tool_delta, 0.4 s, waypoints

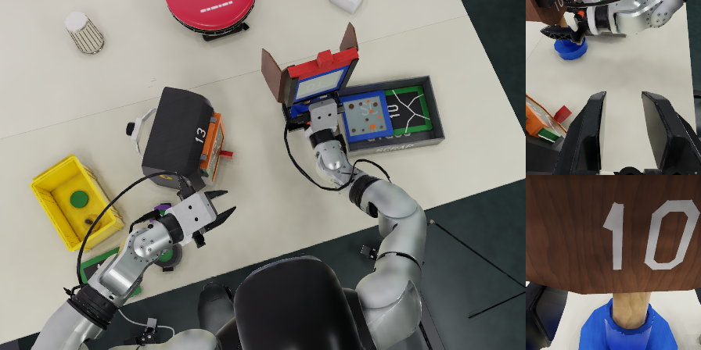R 85 865 393, -29 2 96, 96 0 29, 81. L -64 782 142, 75 46 48, 48 13 -87, 27. Camera 955, 0 97 24, 100 0 0

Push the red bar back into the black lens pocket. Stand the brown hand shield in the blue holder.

R486499498499497501501 L467437403505470481499
